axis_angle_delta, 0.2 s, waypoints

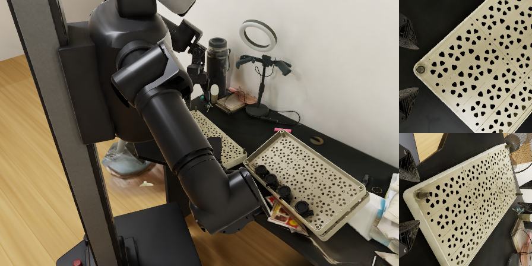R 219 -40 43, 20 78 -59, 97 -25 0, 55. L 300 360 45, -14 -26 -96, -87 50 -1, 54. Camera -92 -861 886, 25 75 -61, 95 -32 0

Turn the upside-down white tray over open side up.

right position: -0.3 0.1 -1.4; rotation: -0.25 0.91 0.32 0.2; gripper: 5.4
left position: -0.2 0.1 -1.3; rotation: 0.22 0.94 0.27 0.4; gripper: 5.4
